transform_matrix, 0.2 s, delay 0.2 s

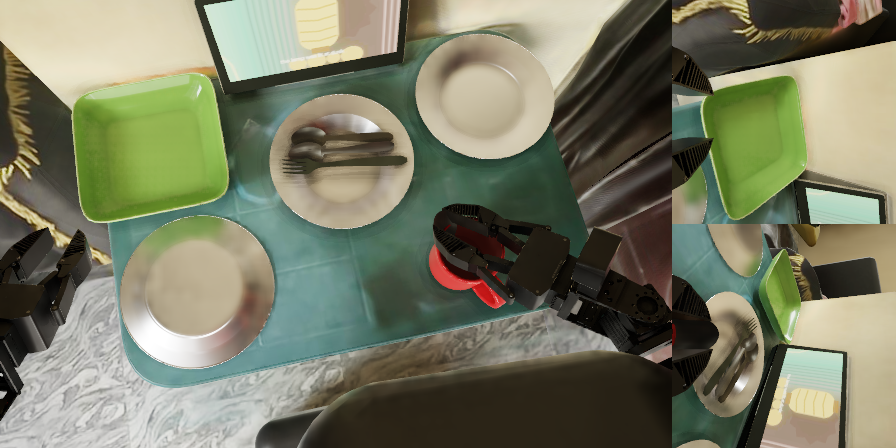R 302 -130 106, 67 70 -25, 72 -70 -5, 23. L 367 331 135, 78 -24 -58, -27 -96 3, 36. Camera 149 43 783, 26 -5 -96, -20 -98 0
right matrix: 0.207 0.715 0.667 0.302 0.147 -0.697 0.702 -0.130 0.967 -0.047 -0.250 0.106; gripper: 0.023
left matrix: 0.570 -0.268 0.776 0.367 -0.133 -0.963 -0.235 0.331 0.811 0.031 -0.585 0.135; gripper: 0.036

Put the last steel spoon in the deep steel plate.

right matrix: 0.207 0.715 0.667 0.308 0.147 -0.697 0.702 -0.124 0.967 -0.047 -0.250 0.119; gripper: 0.008
left matrix: 0.570 -0.268 0.777 0.366 -0.132 -0.963 -0.235 0.331 0.811 0.031 -0.585 0.136
